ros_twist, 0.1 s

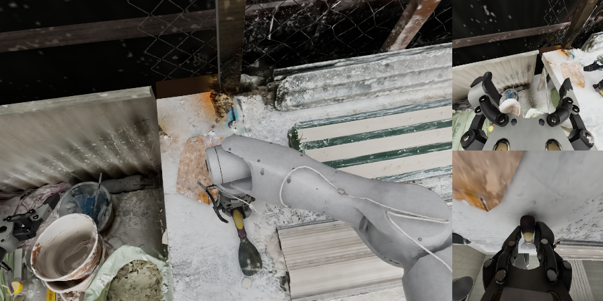R 417 -49 16, -18 -1 -98, 11 -99 -1, 26. L 460 354 271, 93 -24 -27, -25 -97 -1, 121. Camera 226 6 839, 41 -6 -91, -16 -99 0

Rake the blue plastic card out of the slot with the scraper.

right_twist: {linear: {x: 0.006, y: 0.001, z: 0.021}, angular: {x: 0.00, y: -0.02, z: 0.03}}
right_gripper: {position: 0.042}
left_twist: {linear: {x: 0.000, y: 0.000, z: 0.000}, angular: {x: 0.00, y: 0.00, z: 0.00}}
left_gripper: {position: 0.121}
